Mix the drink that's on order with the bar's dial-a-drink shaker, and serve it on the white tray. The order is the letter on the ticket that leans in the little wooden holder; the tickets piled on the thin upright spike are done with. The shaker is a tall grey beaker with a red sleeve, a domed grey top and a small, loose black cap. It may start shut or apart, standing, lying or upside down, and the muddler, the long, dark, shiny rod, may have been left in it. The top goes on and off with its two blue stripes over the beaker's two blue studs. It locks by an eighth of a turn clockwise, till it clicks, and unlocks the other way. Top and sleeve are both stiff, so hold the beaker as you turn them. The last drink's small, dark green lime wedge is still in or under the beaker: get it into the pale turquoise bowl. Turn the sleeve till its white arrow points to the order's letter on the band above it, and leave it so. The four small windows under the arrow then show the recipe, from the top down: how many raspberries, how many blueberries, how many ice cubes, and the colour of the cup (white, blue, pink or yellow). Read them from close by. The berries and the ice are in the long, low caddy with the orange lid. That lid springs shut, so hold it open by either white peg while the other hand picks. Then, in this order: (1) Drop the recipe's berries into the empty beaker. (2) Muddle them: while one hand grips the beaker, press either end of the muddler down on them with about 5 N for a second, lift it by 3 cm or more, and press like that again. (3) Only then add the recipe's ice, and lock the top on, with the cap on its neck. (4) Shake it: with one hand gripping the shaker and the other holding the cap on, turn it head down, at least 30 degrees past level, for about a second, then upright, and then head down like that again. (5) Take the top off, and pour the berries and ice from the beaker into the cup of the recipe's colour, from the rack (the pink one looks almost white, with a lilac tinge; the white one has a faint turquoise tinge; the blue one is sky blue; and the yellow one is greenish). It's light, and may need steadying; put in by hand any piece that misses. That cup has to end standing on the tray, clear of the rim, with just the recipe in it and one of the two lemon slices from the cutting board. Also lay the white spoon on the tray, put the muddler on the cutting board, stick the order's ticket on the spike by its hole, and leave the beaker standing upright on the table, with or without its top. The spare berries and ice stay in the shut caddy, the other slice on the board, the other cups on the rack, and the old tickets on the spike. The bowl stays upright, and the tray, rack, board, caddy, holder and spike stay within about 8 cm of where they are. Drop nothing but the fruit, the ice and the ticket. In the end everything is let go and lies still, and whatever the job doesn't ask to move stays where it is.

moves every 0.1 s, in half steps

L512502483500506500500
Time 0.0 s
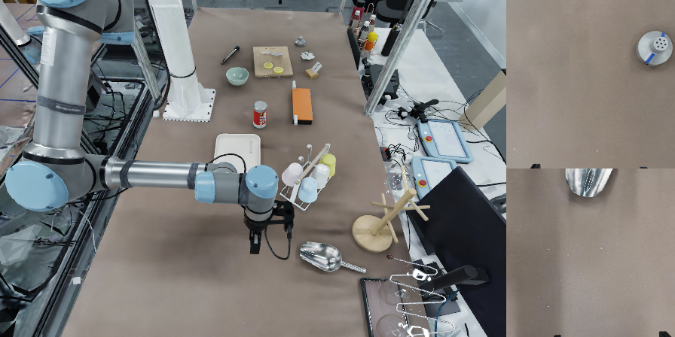C555 R502705326494600493497493400087 L546696737506600503489503401087

L547508432500522500500
L592518351502546498500
L636534243500576496500
L619532269500566496500
L586526319500552498500
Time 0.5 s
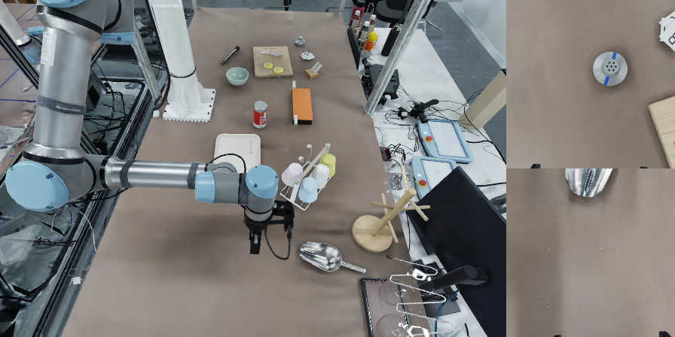C555 R502705326494600493497493400087 L560699714508600501465504406087

L592538242498568496500
L565530295498552498500
L574548159492582497500
L553538220494566497500
L536530281494552499500
